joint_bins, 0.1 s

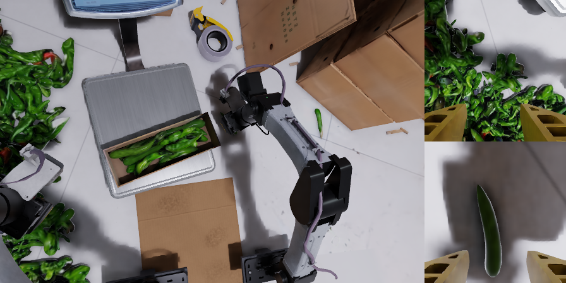R joints 8 141 101 -49 0 -19, 454 -121 38, 3 1 -100, 45 -89 1, 44. L joints 37 108 102 -85 0 76, 279 398 269, 0 1 -100, -62 -78 0, 43. Camera 314 177 851, 9 -26 -96, -9 -96 25

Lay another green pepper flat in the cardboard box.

128 129 127 130 128 128 105 128 128 128 128 128 128 118
